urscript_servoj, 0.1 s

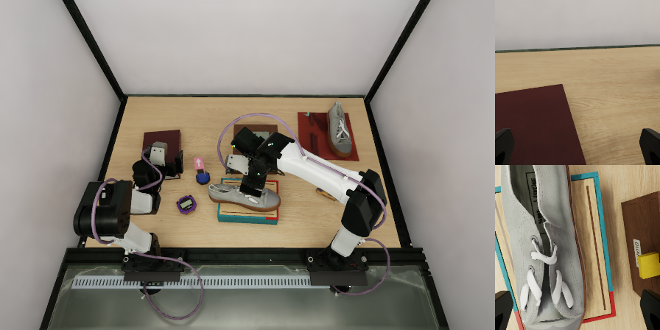R joints 51 97 86 -65 -2 -27, 226 -16 175, 15 22 -97, 97 -21 10, 92. L joints 3 89 13 61 12 0, 367 282 119, 95 -18 -24, -17 -98 4, 92. Camera -179 -1 961, 50 -1 -86, 0 -100 1
servoj([0.8897, 1.6948, 1.5080, -1.1278, -0.0335, -0.4684]) # right
rq_move(2) # right
servoj([0.0436, 1.5517, 0.2326, 1.0720, 0.2069, 0.0025]) # left
rq_move(0) # left

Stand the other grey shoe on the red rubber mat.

servoj([0.9445, 1.7304, 1.5485, -1.1496, -0.0373, -0.4387]) # right
rq_move(0) # right
